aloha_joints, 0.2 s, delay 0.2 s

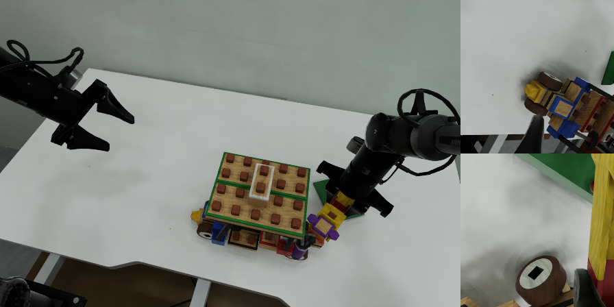R joints 15 118 -65 10 49 36, 308 -190 99, -15 9 -99, -51 -86 0, 32. L joints 22 95 -56 -45 64 11, 312 262 225, 19 -61 -77, 47 -63 62, 73. Camera 21 -22 643, 56 12 -82, 21 -98 0
[0.376, 1.660, -0.974, -0.790, 1.120, 0.192, 0.73, 0.258, 2.055, -1.136, 0.179, 0.852, 0.625, 0.32]

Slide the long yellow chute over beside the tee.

[0.376, 1.660, -0.974, -0.790, 1.120, 0.192, 0.73, 0.252, 2.044, -1.122, 0.181, 0.841, 0.641, 0.25]
